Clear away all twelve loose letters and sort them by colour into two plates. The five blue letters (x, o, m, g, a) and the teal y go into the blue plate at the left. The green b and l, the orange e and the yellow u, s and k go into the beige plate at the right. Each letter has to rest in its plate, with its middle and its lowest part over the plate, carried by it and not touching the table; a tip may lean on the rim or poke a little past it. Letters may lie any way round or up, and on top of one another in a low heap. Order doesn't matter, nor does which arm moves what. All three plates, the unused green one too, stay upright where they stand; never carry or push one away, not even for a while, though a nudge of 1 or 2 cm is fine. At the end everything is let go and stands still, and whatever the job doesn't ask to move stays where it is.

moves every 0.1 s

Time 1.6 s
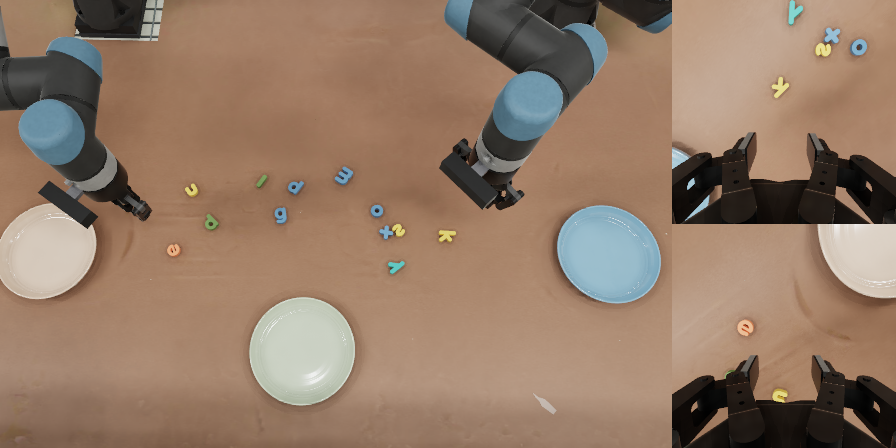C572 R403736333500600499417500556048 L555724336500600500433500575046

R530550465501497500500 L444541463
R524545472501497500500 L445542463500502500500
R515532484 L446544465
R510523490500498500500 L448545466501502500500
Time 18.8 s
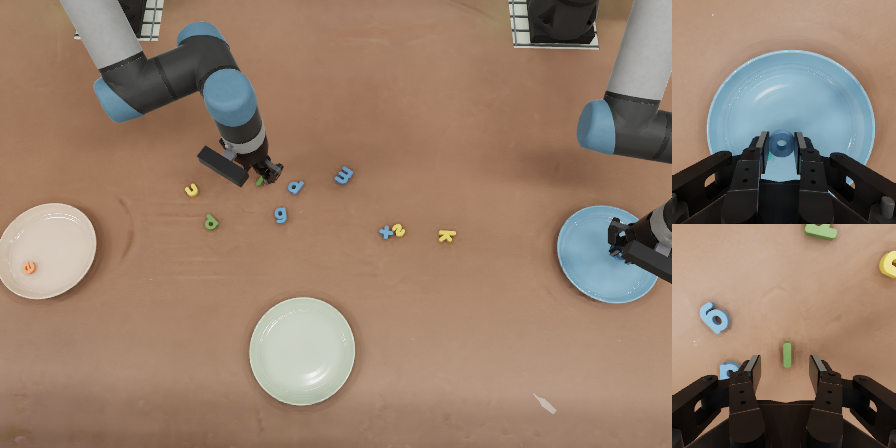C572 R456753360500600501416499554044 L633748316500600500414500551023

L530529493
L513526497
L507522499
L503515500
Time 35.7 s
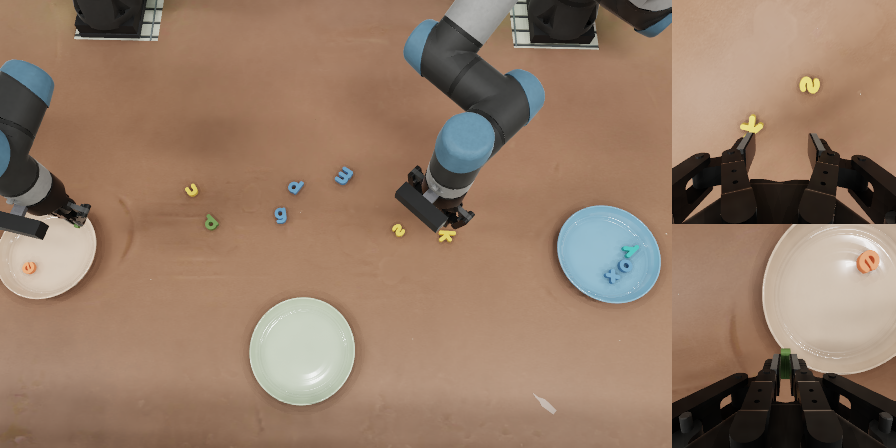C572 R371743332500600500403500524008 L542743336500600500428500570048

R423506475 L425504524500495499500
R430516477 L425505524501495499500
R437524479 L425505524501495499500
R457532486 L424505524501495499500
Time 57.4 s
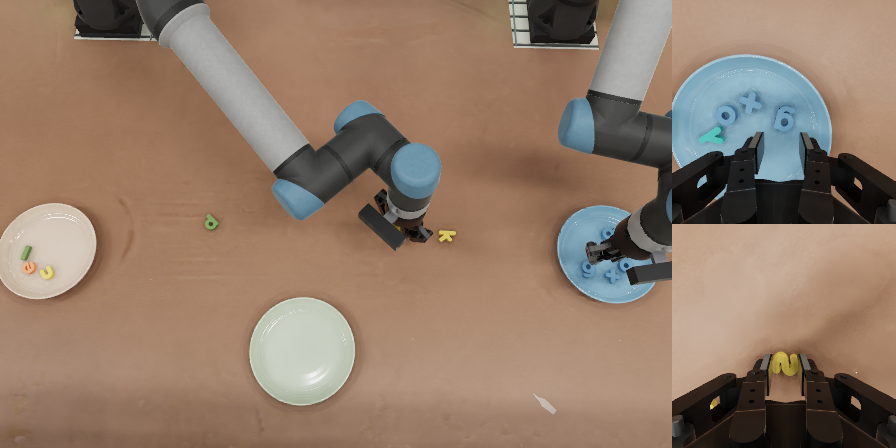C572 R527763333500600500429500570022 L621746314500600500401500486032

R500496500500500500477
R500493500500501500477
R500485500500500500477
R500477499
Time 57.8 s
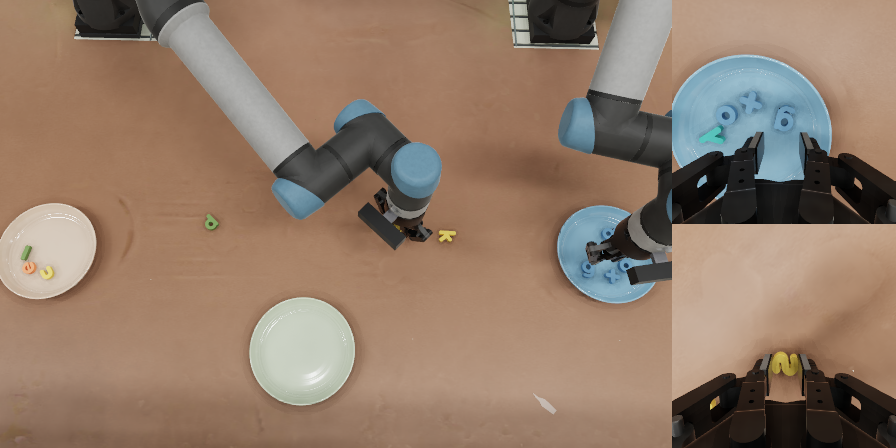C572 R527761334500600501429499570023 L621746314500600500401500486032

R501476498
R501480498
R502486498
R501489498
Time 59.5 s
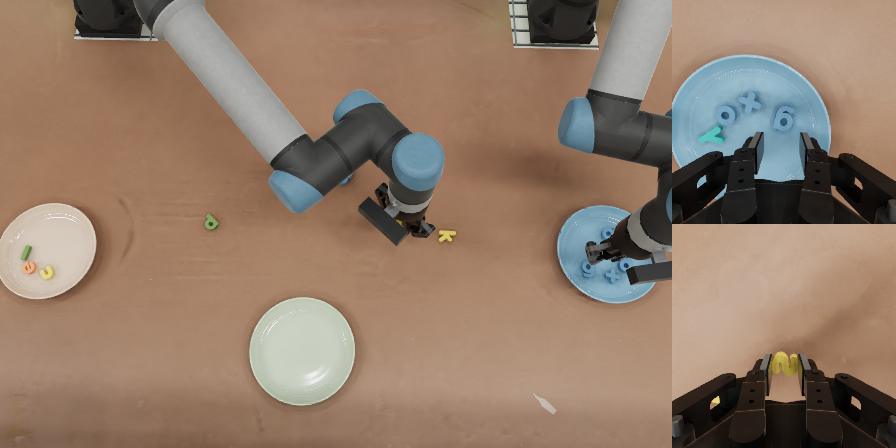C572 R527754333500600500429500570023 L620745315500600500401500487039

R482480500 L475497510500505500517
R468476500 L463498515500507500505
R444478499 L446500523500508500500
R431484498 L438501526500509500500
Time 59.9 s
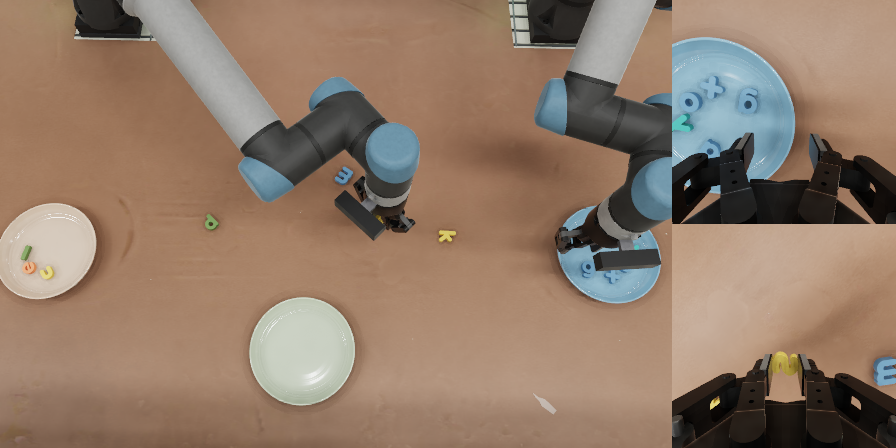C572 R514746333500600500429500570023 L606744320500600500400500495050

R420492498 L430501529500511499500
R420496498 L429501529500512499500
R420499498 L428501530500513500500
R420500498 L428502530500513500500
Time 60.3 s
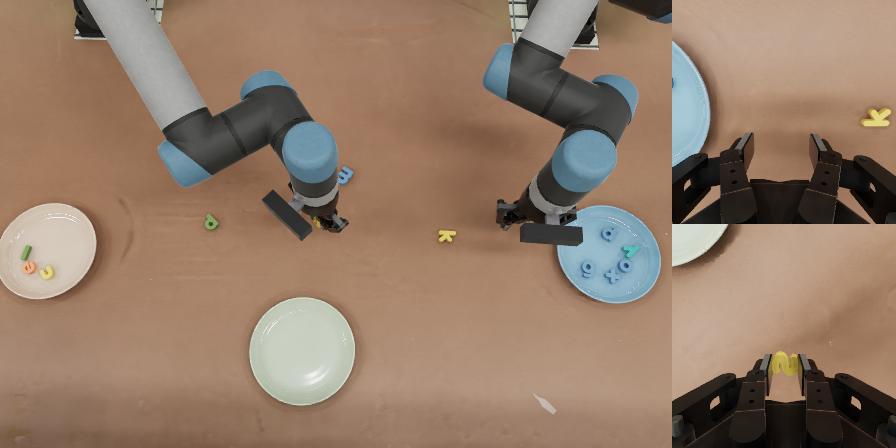C572 R484745332500600500429500570023 L581744331500600500401500510050

R419500498 L428501530500513500500
R419500498 L428502530500514500500
R419500498 L429502530500514500500
R419501499 L428502529500514500500
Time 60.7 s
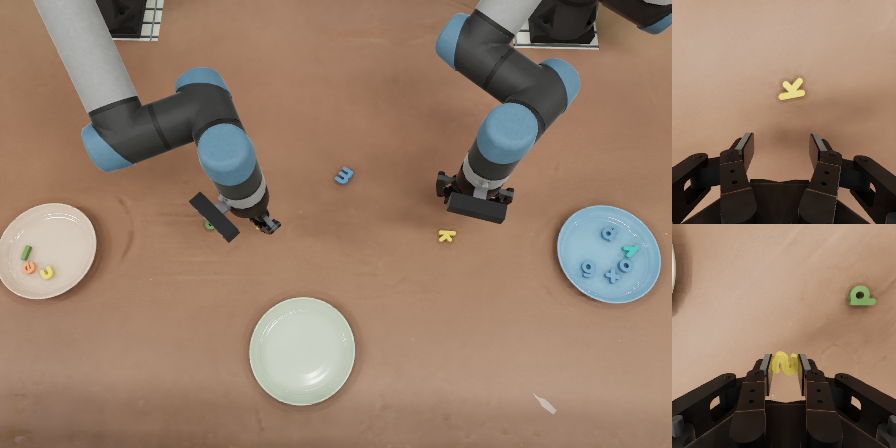C572 R458744332500600500429500570023 L558744340499600500403500525050

R419501499 L428502529500513499500
R420501499 L429503529500513499500
R420501498 L429504530500513499500
R419501499 L429504530500513500500
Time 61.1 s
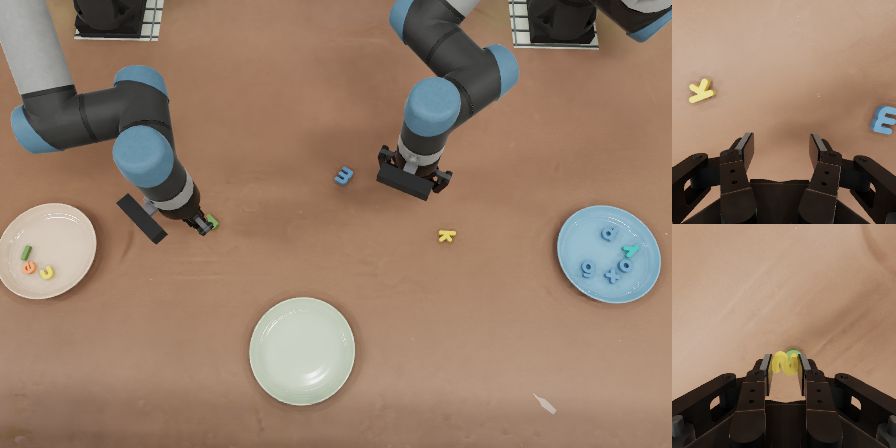C572 R425744331500600500429500570023 L528744351500600499410500543050

R419501499 L430507529501512499500
R419500499 L431510529501511499500
R420501499 L443517524500509499500
R420501499 L453520520500508500500
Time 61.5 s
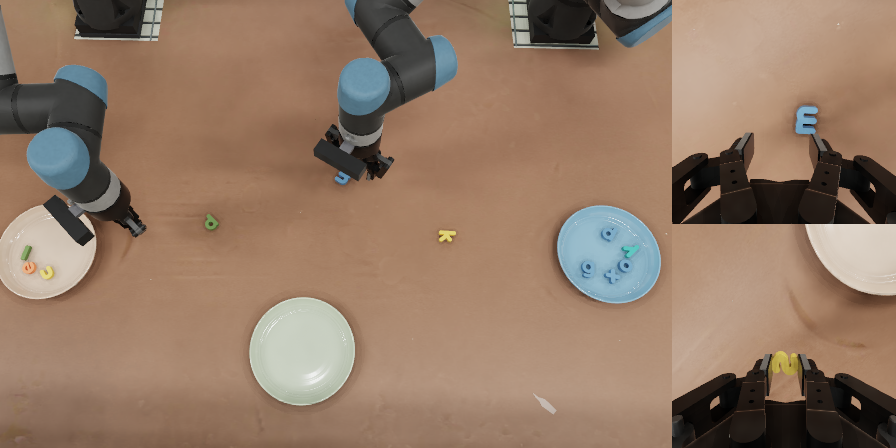C572 R399744330500600500429500570023 L507746360500600500416500554050

R420501499 L474521512500506499500
R419501499 L485519507500505499500
R419503499 L497514503
R420505499 L498509502
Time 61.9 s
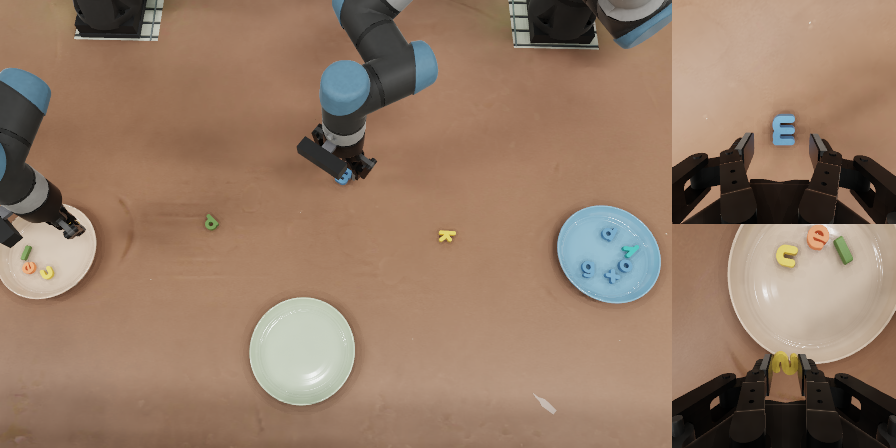C572 R366744330500600500429500570023 L500751363500600499419500559050

R428514499 L500505502
R435523500 L500505502
R456531500 L500505502
R472533501 L500505502
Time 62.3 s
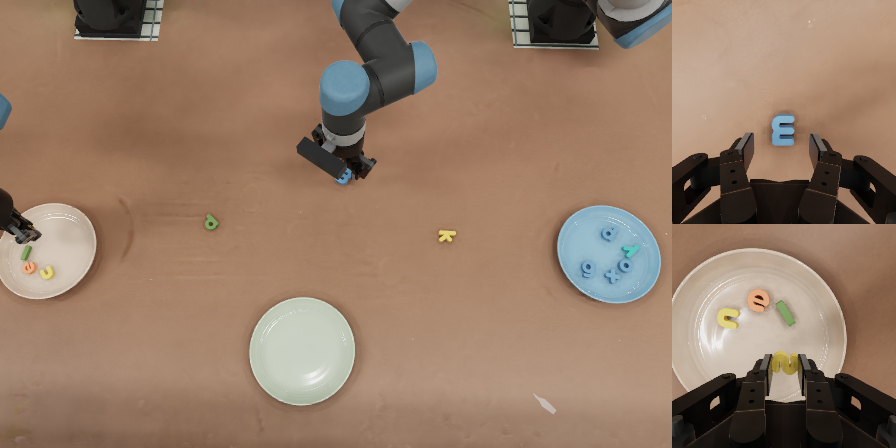C572 R345751329500600499429501570023 L500752363500600499419500559050

R489529502 L500503501
R494524502 L501502501
R499516502
R500513502
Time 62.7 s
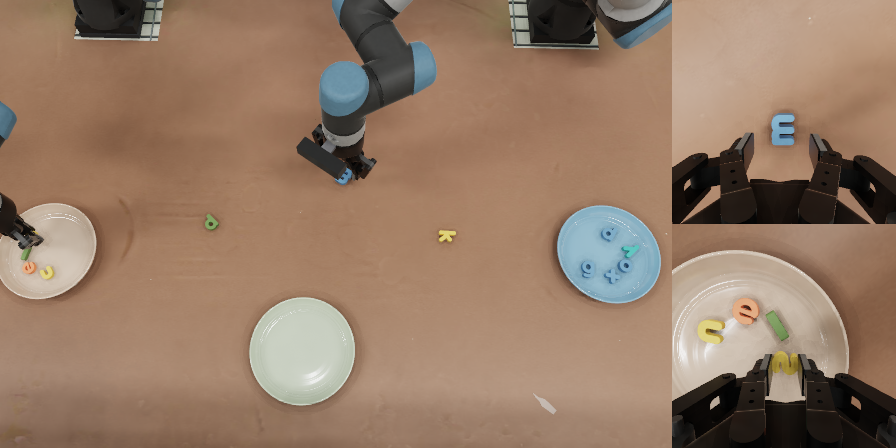C572 R342758329500600499429501570023 L500752363500600499419501559050

R501508503
R501507503
R501505503501501500514
R500504502501500500512
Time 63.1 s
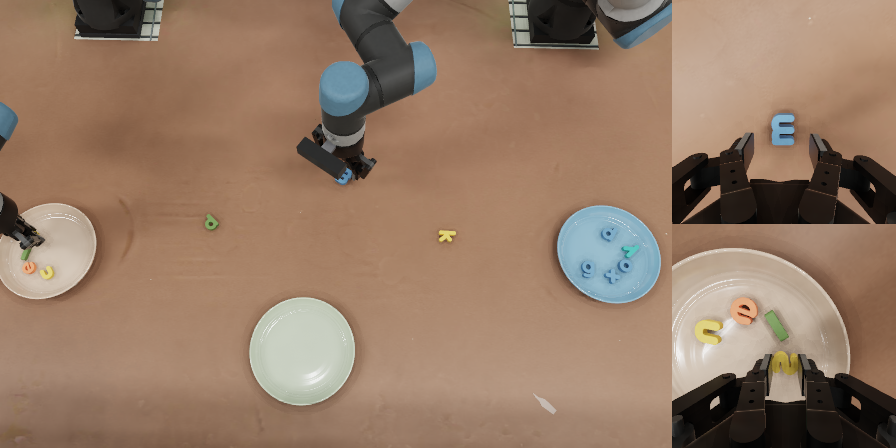C572 R342758329500600499429501570023 L500752363500600499419501559050

R500504502501500500512
R501504502501500500507
R501503501
hold
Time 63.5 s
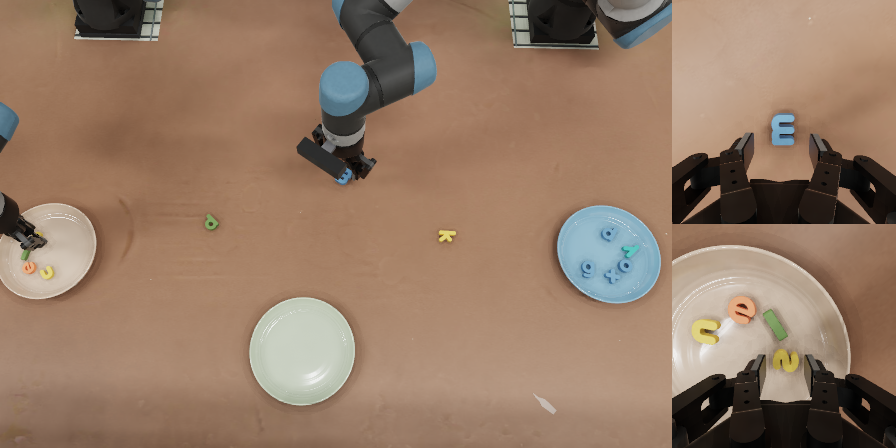C572 R343759329500600500429500570035 L500752363500600499419501559050

hold
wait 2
R501494500 L500506500
R501487500 L499512500501499500500
R511473501500494500500 L499517500
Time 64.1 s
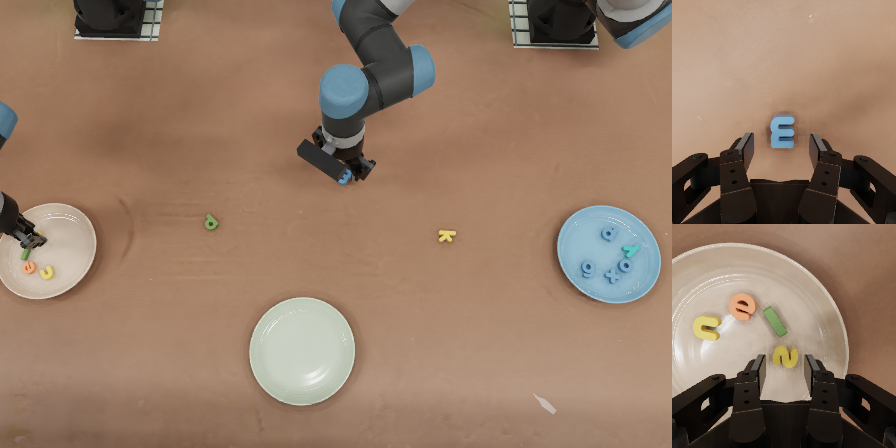C572 R343757330500600501429499570035 L500755363500600500419500559050

R521462501500489500500 L500517500
R545462502499480500512 L500515499
R561469503499475500512 L501513499
R576482505499468500512 L500509499
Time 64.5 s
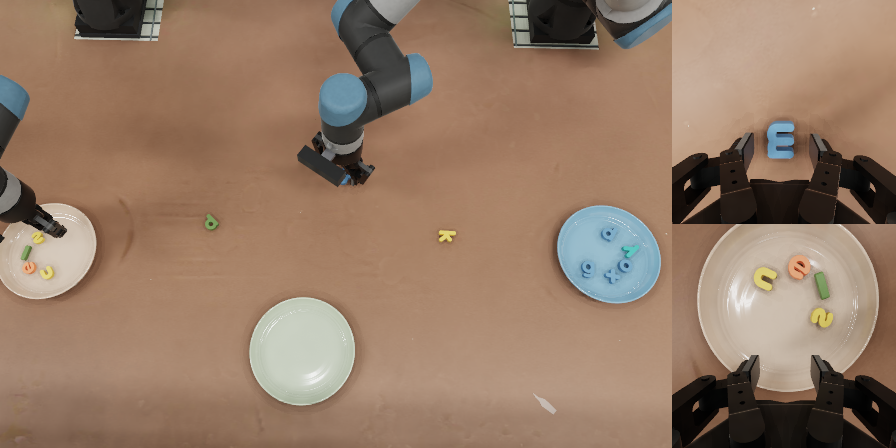C572 R360746331500600501413500550046 L500760363500600500419500558050

R579489506499464500500 L501507500
R582495506499460500500 L501504499
R582496506499459500500 L501502499
R582497506500458500500 L500500499500500500460
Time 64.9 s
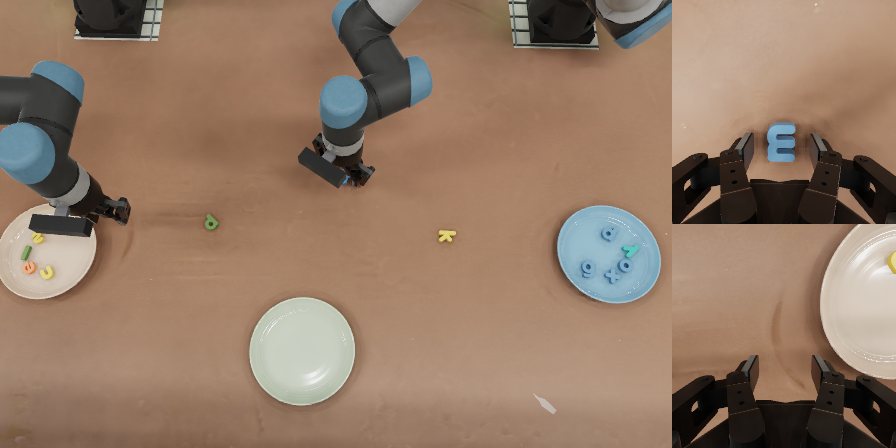C572 R390745334500600500400500502047 L500761363500600500419500558050

R582498506500457500500 L500500499500500500460
R581502506500459500500 L500500499500500500460
R580505506499461500500 L500500500500500501466
R567512505500466500500 L500496500500500501477
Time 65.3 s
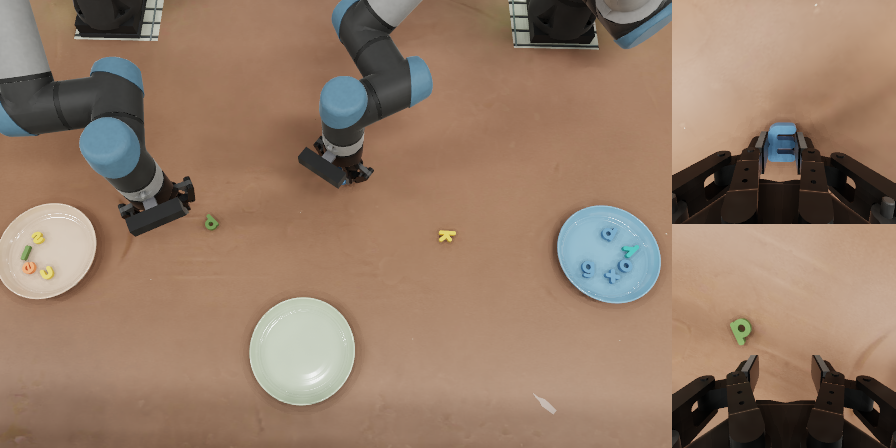C572 R419747336500600500412500453047 L500761363500600500419500558023

R556517504500468500500 L500493500500500500476
R532519501500476500500 L500485500500500500476
R518517500499481499500 L500479499
R504509498499491499500 L499479499
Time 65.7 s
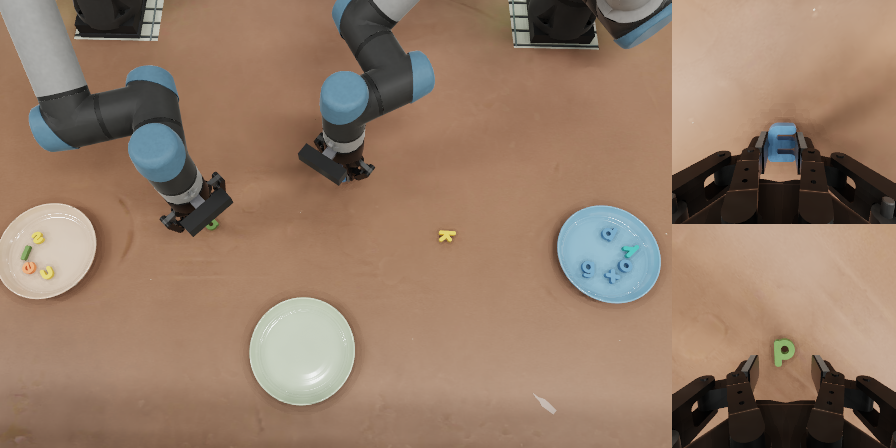C572 R430753337500600500430500429047 L500757363500600500419500558023

R502503499500496500500 L499483499
L499490500
L499493500
L499496500
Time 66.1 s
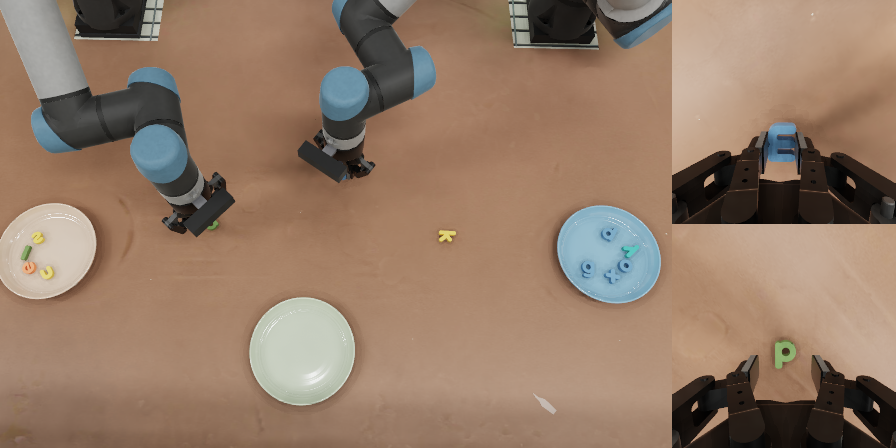C572 R431753337500600501431500428047 L500755363500600500419500558023

L499496500
L499496500
L499497500
hold
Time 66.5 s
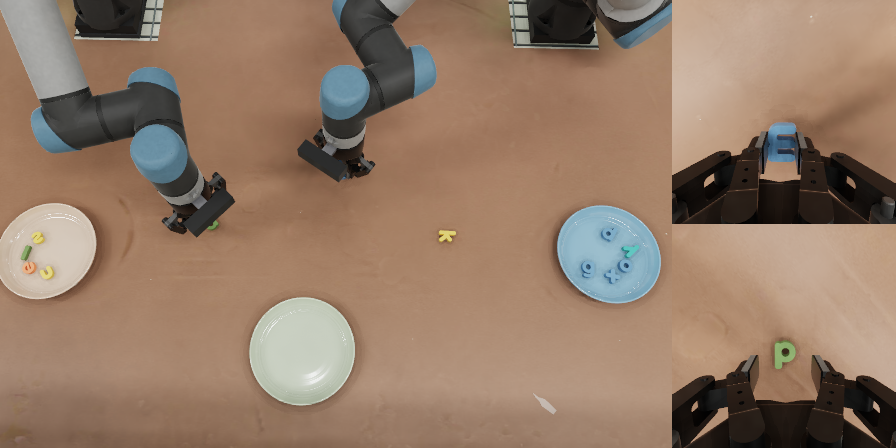C572 R431753337500600500431500428047 L500754363500600500419500558023

hold
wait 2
R500506500 L502494499
R500512500 L504488499
R500517501 L519481494
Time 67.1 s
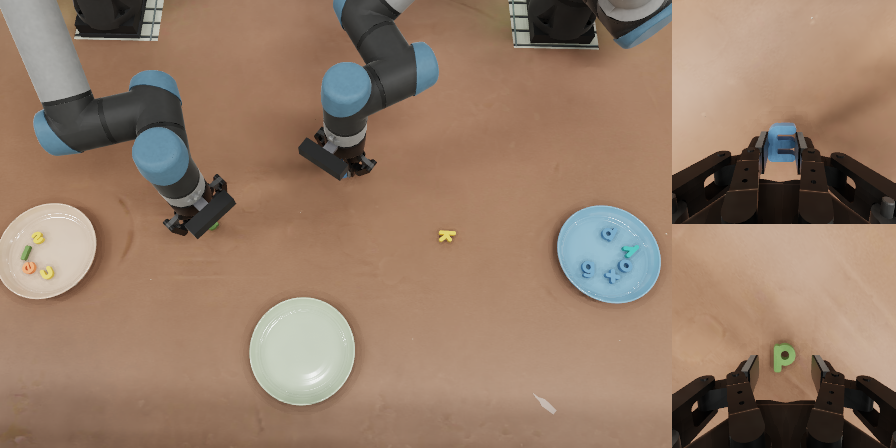C572 R431756336500600500431500428047 L501751363500600500419500558023

R499518501 L533478490
R499516502 L556481484
R499514501 L569487481
R500510502 L579495478
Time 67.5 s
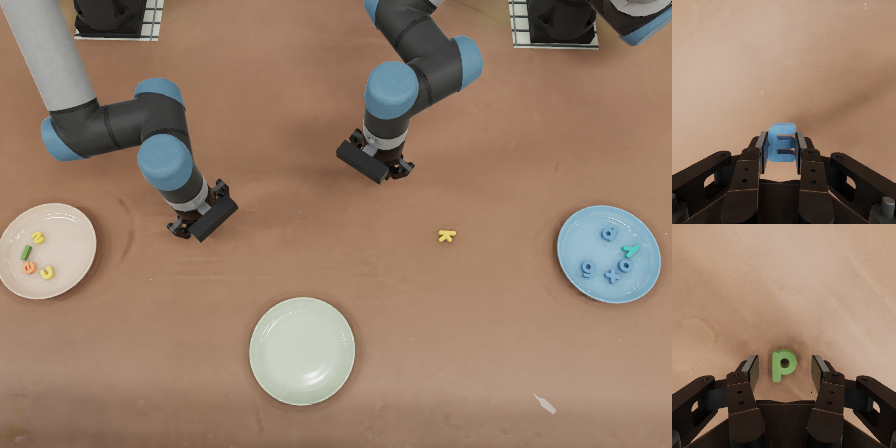C572 R431760336500600500431500428047 L517745358500600500419500558023

R500508502 L579498477
R499505502 L579500477
R499503502 L579500478
R499501501500500500460 L579501478
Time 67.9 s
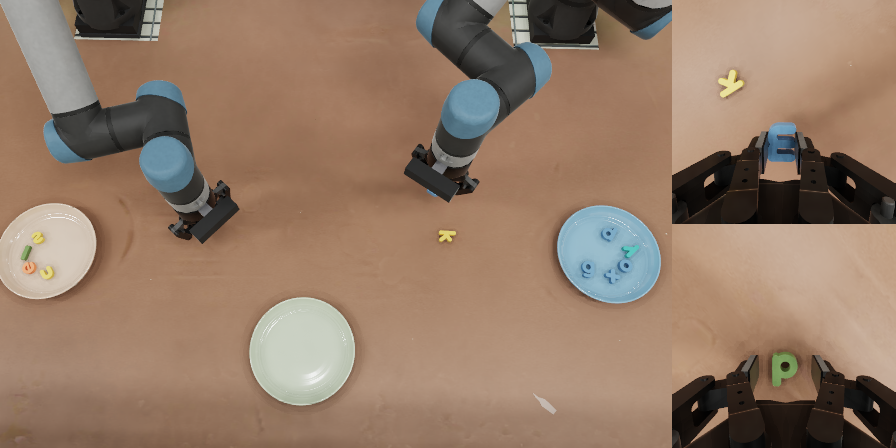C572 R431762337500600500431500428047 L549744349500600500419500558023

R499501502500500500460 L580501478
R499501501500500500460 L580501478
R499500501500500500469 L580501478
R499496500500500500478 L580501478
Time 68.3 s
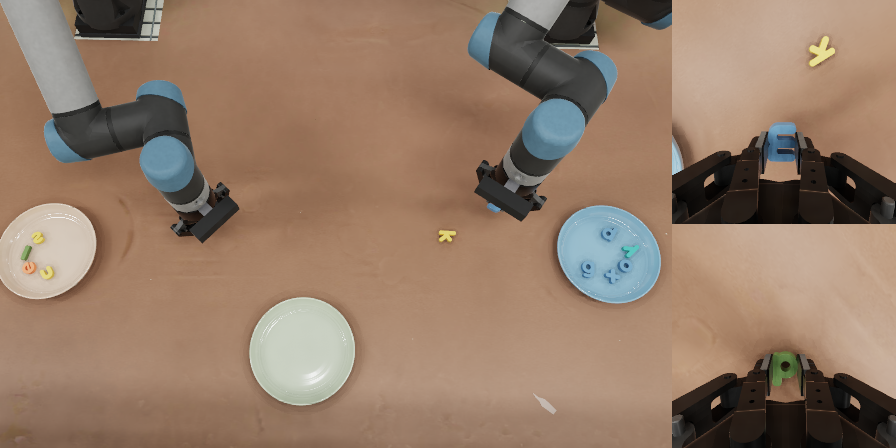C572 R431762337500600500431500428022 L574744342500600500419500558023

R499493500500500500478 L579501478
R500485500500500500478 L579502479
R500479499 L579503479
R500479498 L574512480
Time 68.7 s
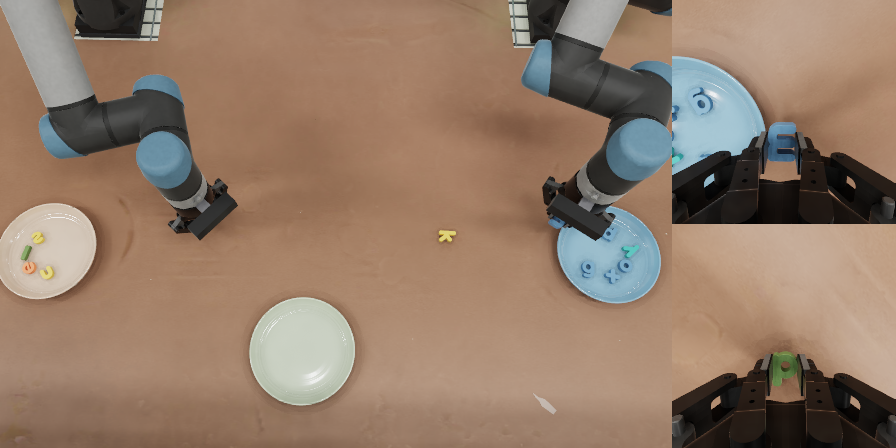C572 R430759338500600501431500428022 L603744334499600500419500558023

R500484498 L567520482
R501490497 L547528488
R501493497 L531530492
R501495497 L514527496
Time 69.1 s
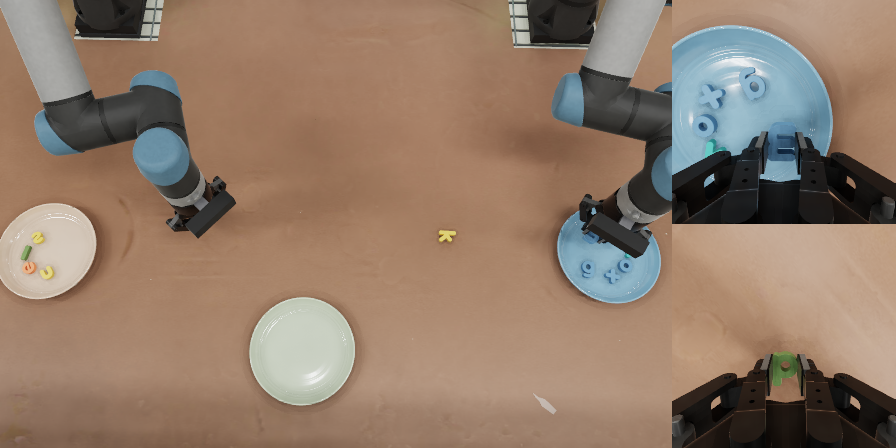C572 R430756337500600501431500428022 L622753328499600500419500558023

R500496498 L509523498
R500496498 L504516501
R500497498 L503512502
R500498499 L502508502
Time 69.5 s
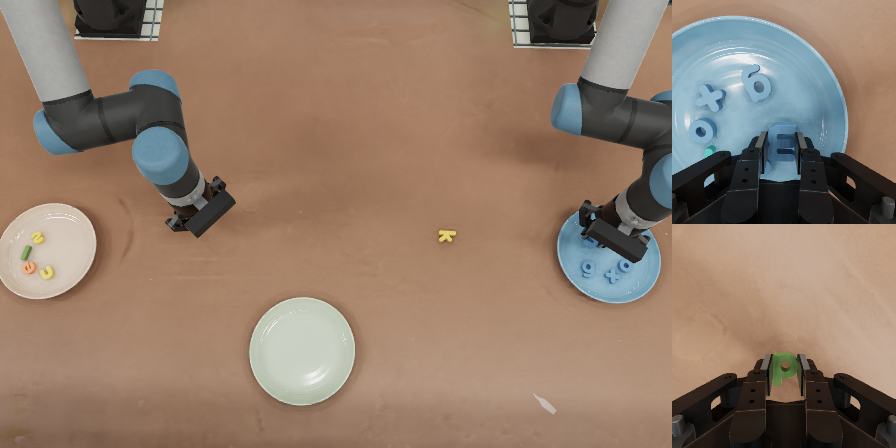C572 R431755337500600500431500428022 L624757327499600499419500558023

L501506502
L501504502500500499514
L501503502500500499512
L501503501500500499512
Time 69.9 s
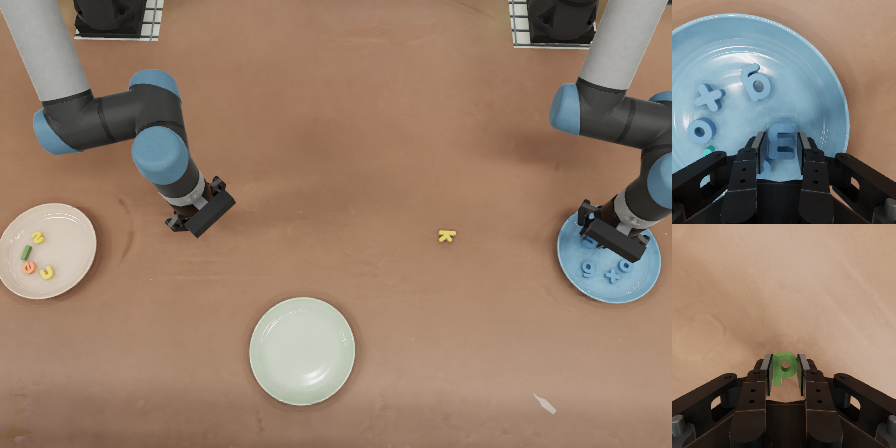C572 R431755337500600500431500428022 L624758328500600499419500558032

L501503501501500500507
L501502501
hold
hold
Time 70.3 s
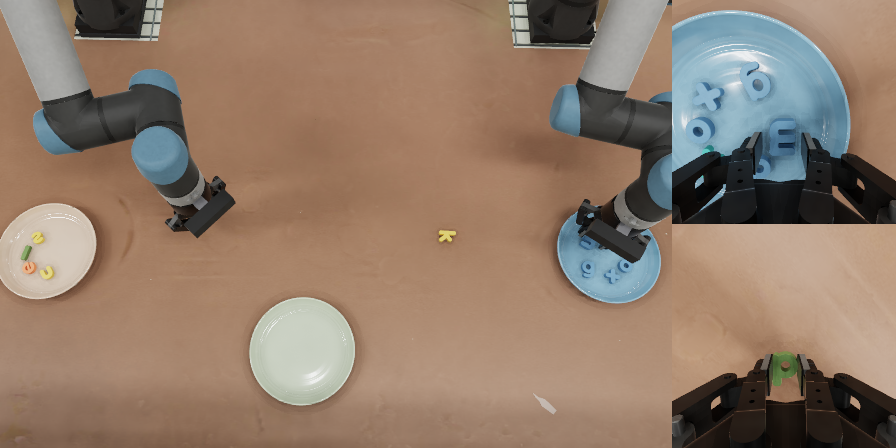C572 R431755337500600500431500428022 L624758328500600500419500558036

hold
R499495500 L500495500
R498489500 L500490500
R484480499 L501475500
R471475497 L501463500
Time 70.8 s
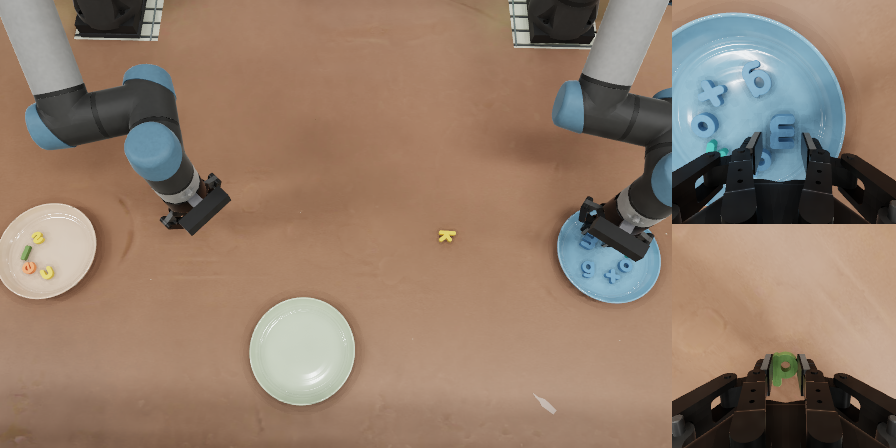C572 R427750337500600500431500428022 L624753328500600501419500558036

R448478495 L504446500499500500540
R436484495 L507439501499500500540
R424493495 L512442503499500500540
R423496495 L514451504500500500536
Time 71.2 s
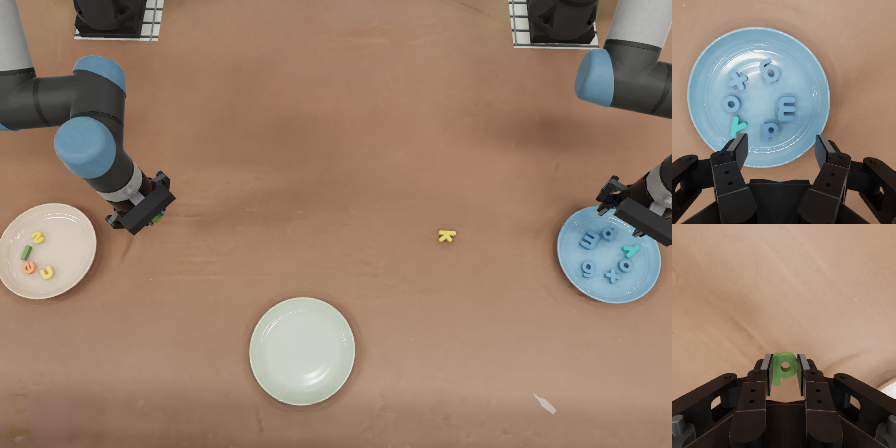C572 R404745335500600500431500428022 L627734329500600500419500558066

R422500495 L514468504500500500524
R423500495 L511479503500500500512
R423504495 L507491501
R423506495 L503494500
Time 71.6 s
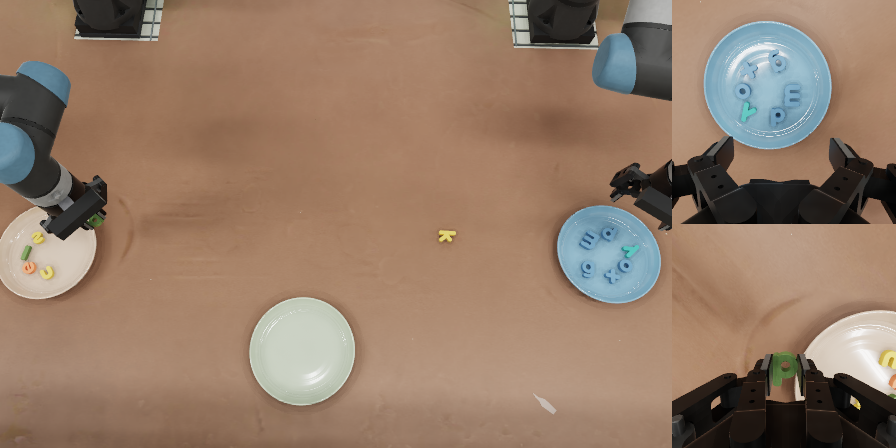C572 R375745332500600500431500428022 L630728330500600501419500558084

R432516496 L501496499
R441524497 L500497499
R462531499 L500497499
R475532500 L500498500
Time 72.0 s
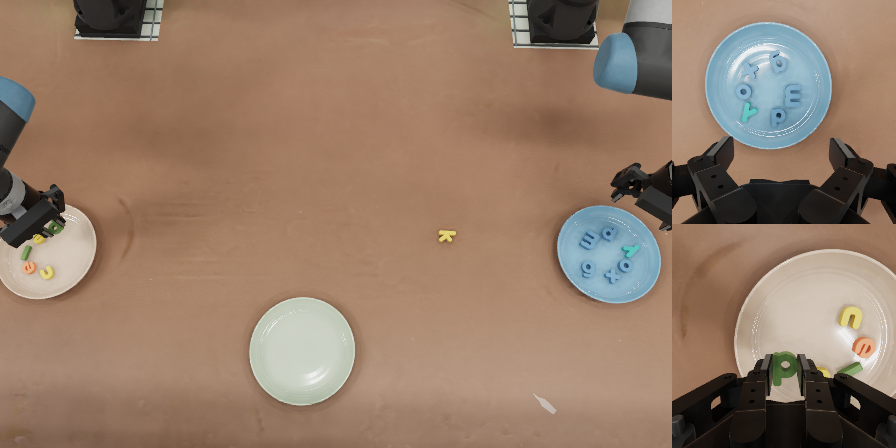C572 R356752331500600499431499428022 L630727330500600501419500558084

R491528501
R495523502
R500515502
R500512502
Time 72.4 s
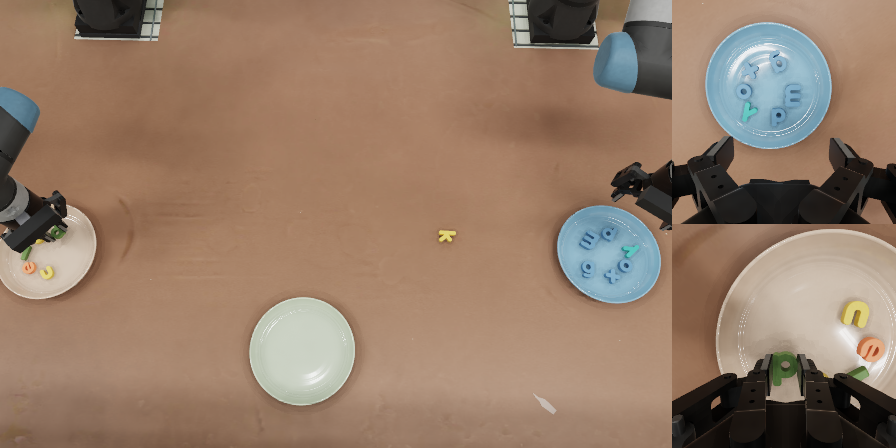C572 R354758331500600499431499428022 L630727330500600501419500558084

R501508502
R501506502
R501504502501500499514
R501504502501500499512
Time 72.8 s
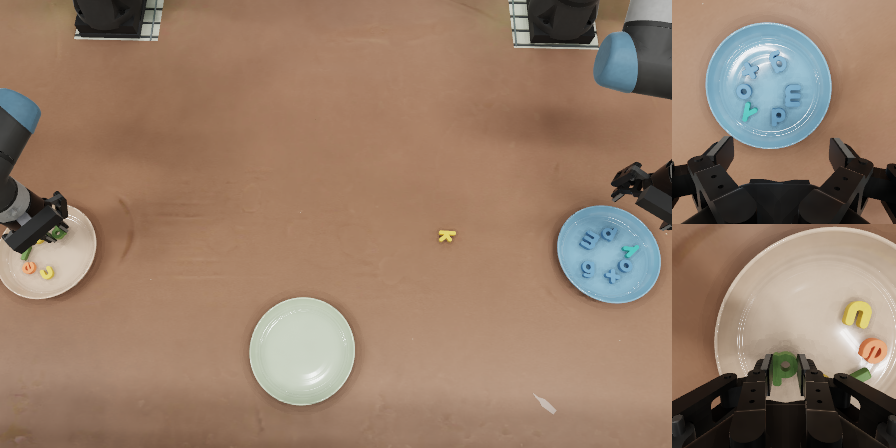C572 R354759331500600500431500428024 L630727330500600500419500558084

R501504502501500500512
R500502501500500500507
hold
hold
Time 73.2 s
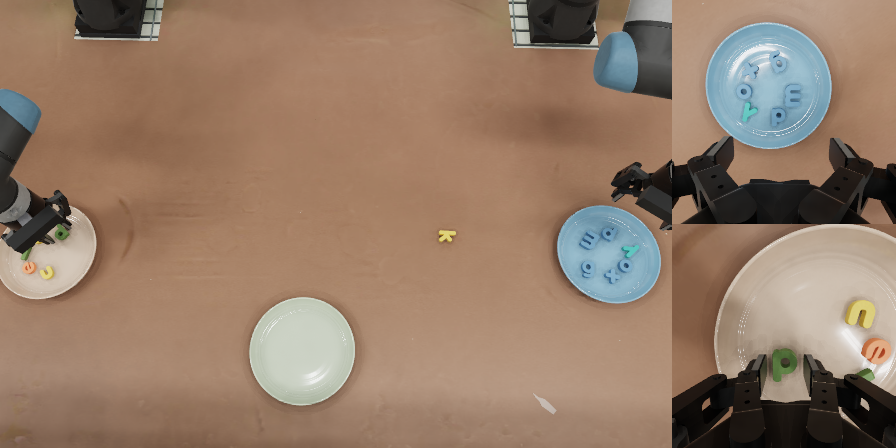C572 R354759331500600500431500428034 L630727330500600500419500558084

hold
hold
R501494500
R501488500
R510475500500499500500
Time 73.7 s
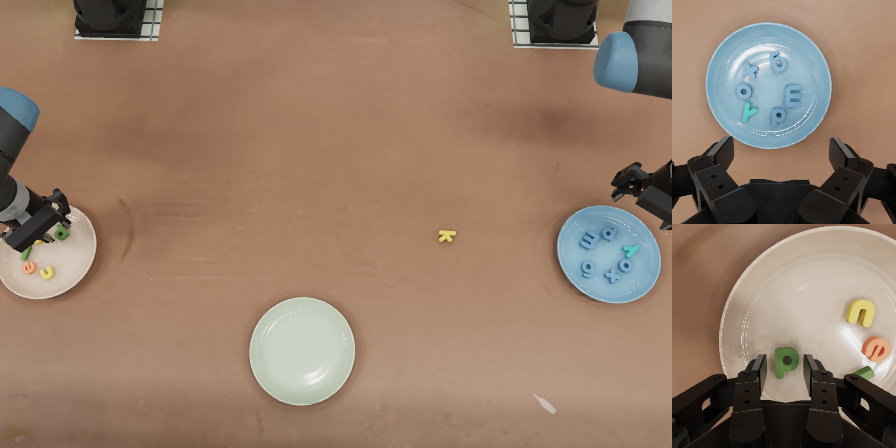C572 R354757332500600501431501428034 L630727330500600500419500558084

R518464499500498500500
R541463498499497499512
R557468497498496499512
R573481497498495499512
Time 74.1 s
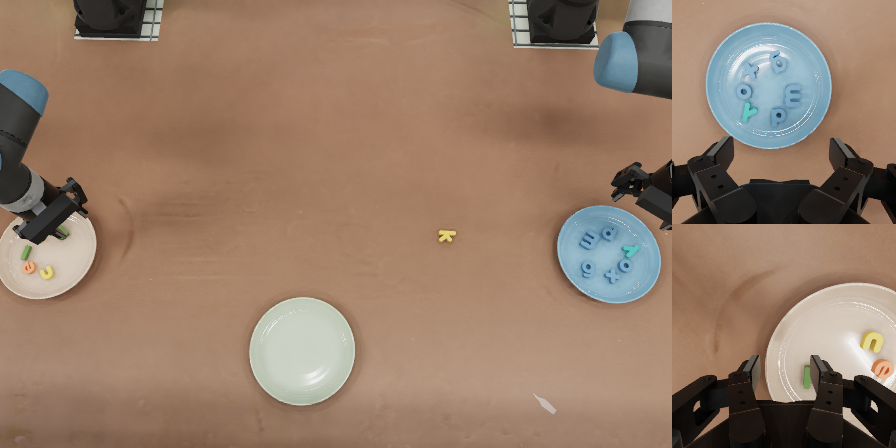C572 R370747332501600500434501425045 L630727330500600500419500558084

R576487497498494499500
R579494498499494498500
R580496498499493497500
R580498498499493497500
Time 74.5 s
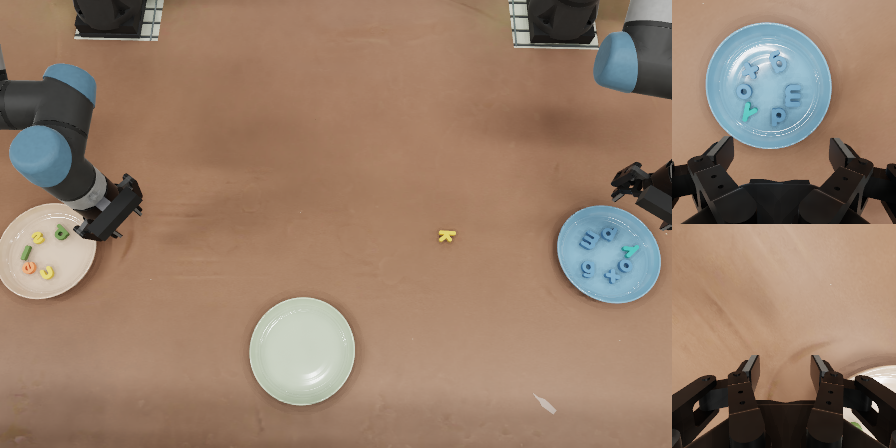C572 R398745331504600499440502420046 L630727330500600500419500558084

R580498498498492497500
R579499498498492497500
R580499498498491497500
R580499498498491497500
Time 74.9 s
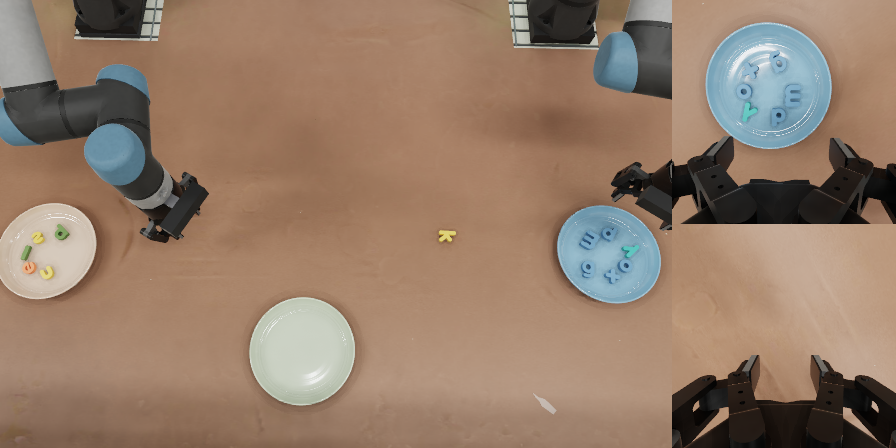C572 R427745331508600498449502414046 L630727330500600500419500558084

R580499499499491497500
R580499499499491497500
R580499499499491497500
R580499499498490497500
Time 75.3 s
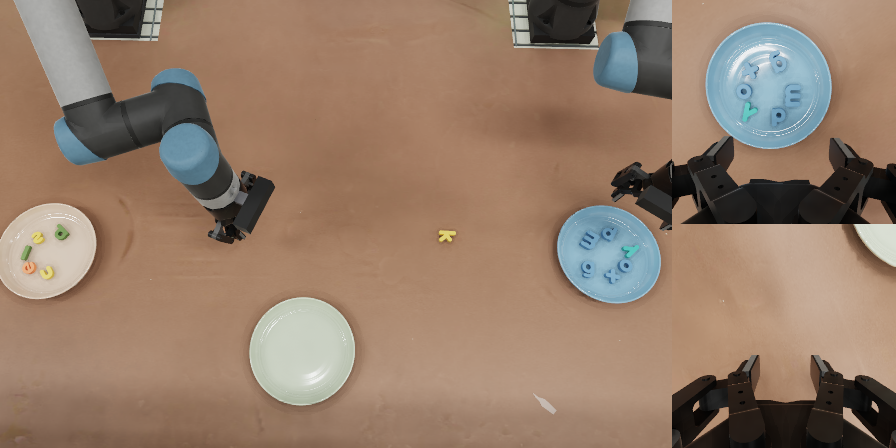C572 R456745331511599498460502408046 L630727330500600500419500558084

R580499499498490497500
R580499499498490496500
R580499499499491496500
R580499499499491497500
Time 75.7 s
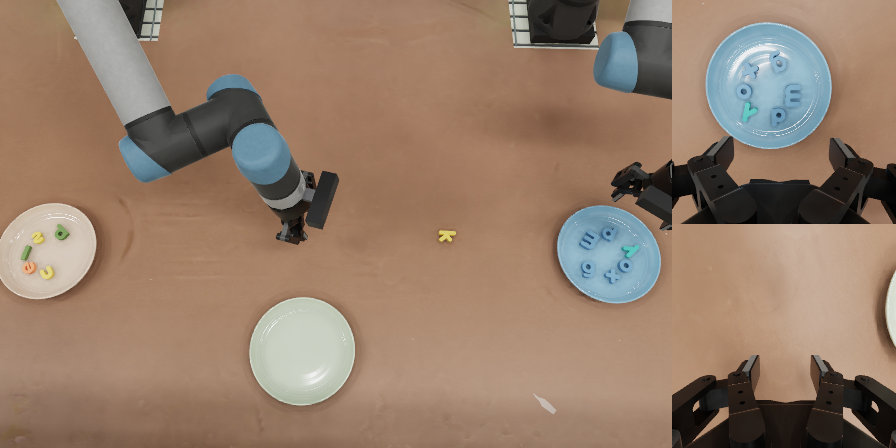C572 R485745330516599497472502404046 L630727330500600500419500558084

R581499499499491497500
R580500500499491497500
R580500500499492497500
R580500500499493498500
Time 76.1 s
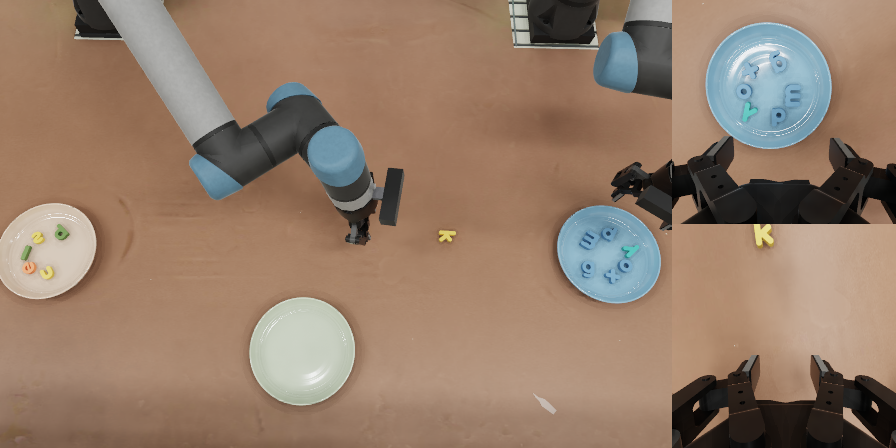C572 R514745330519598498482502402046 L630727330500600500419500558084

R580500499499493497500
R579504500499493498500
R577507500499494498500
R566513501499495498500
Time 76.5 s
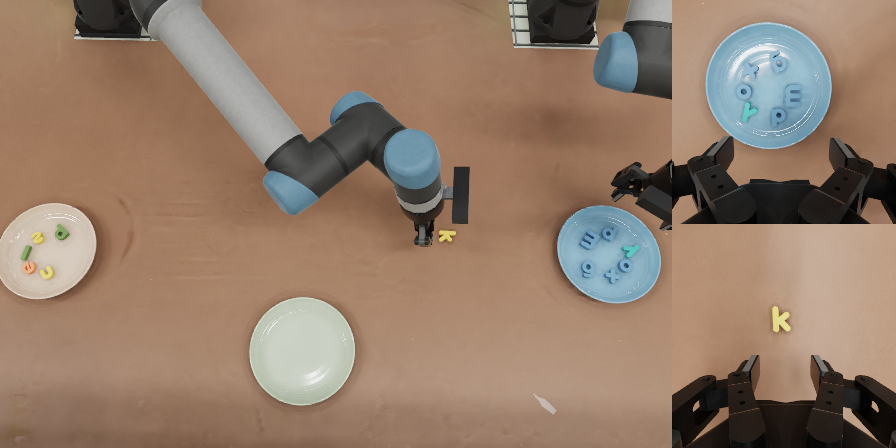C572 R543746330522597498490501400046 L630727330500600500419500558084

R553518501499495498500
R531519501500496499500
R516516500500497499500
R504510500
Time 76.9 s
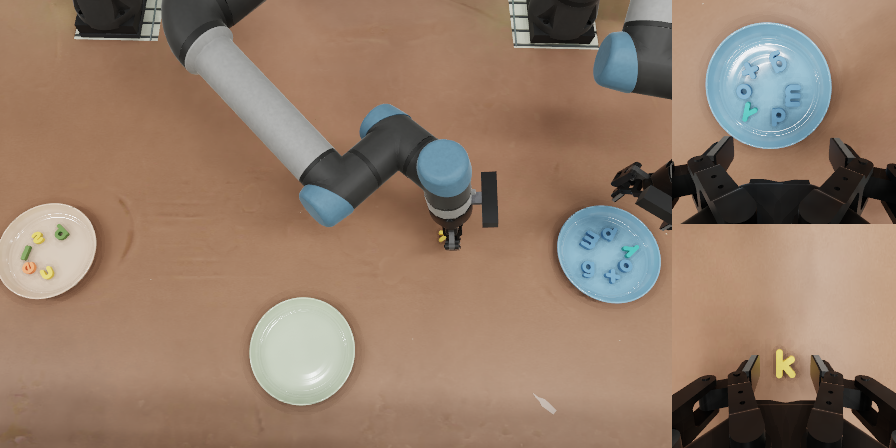C572 R553752330524597499495501400046 L630727330500600500419500558084

R502504500
hold
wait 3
R500506500
R500512500
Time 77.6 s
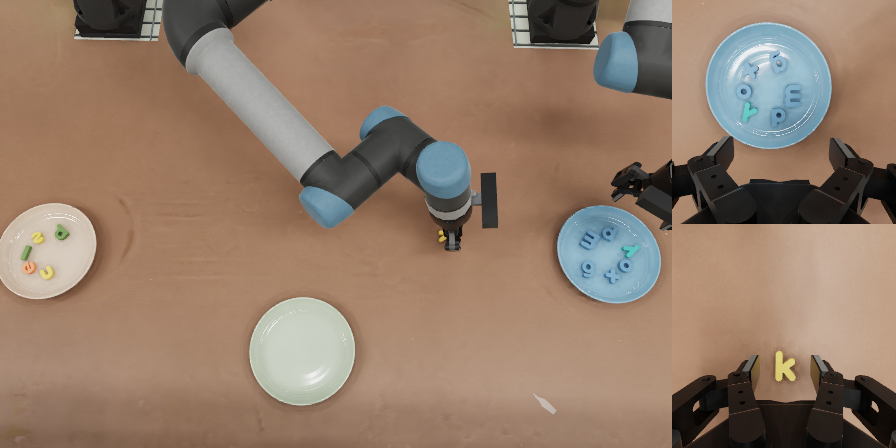C572 R554753330524597499495500400046 L630727330500600500419500558084

R500517500
R500518500
R500517500
R499515501
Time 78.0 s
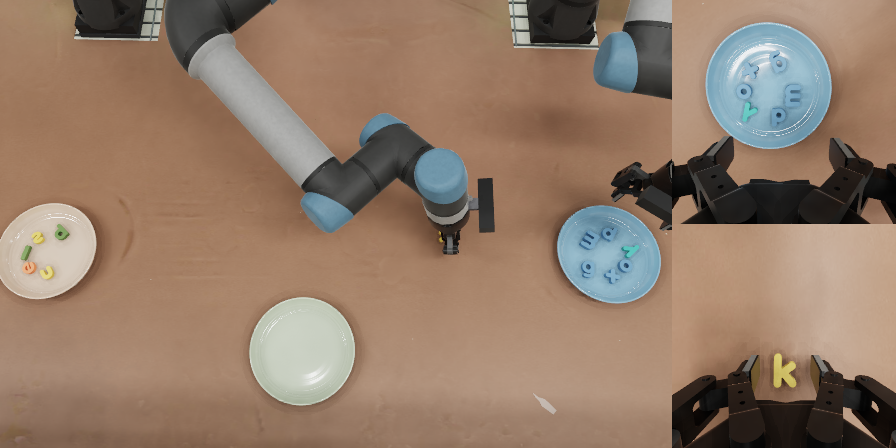C572 R554759330524597499495500400046 L630727330500600500419500558084

R499511501
R499509501
R500504500
R500502500
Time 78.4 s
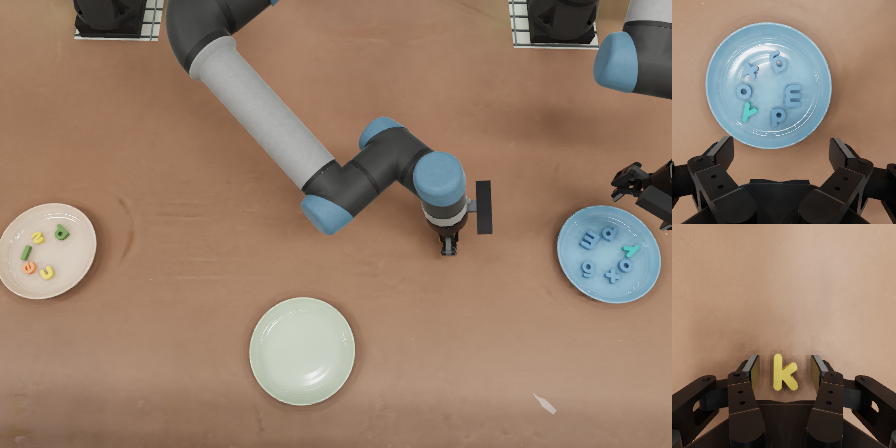C572 R554762330524597499495500400046 L630727330500600500419500558084

R500501500500500500460
R500501500500500500460
R500501500500500500460
R500500500500500500470
